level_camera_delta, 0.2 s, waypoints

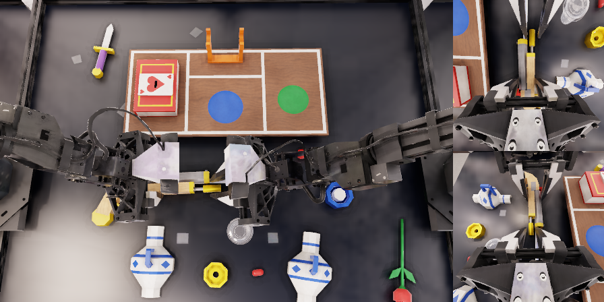R -25 667 118, -76 65 -4, -4 2 100, 23. L -134 676 127, 33 94 1, 5 0 -100, 39. Camera 693, -1 96 27, 100 1 0

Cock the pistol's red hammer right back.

R515500501501500500499 L500481501500501501487
